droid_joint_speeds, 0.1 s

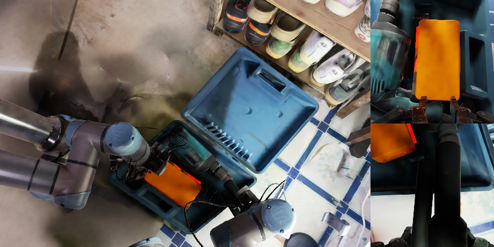R joints 69 -103 132 -117 -90 81, 358 -257 125, -5 0 -100, 98 -19 -5, 75. L joints 32 -119 143 -122 -93 203, 256 83 132, 3 -13 -99, -99 -17 -1, 37. Camera 232 -101 1129, 20 20 -96, 70 -71 0

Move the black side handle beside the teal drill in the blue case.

[0.44, 0.11, -0.08, 0.00, -0.13, -1.23, 0.61, 0.00, 0.00, 0.00, 0.00, 0.00, 0.00, 0.58]
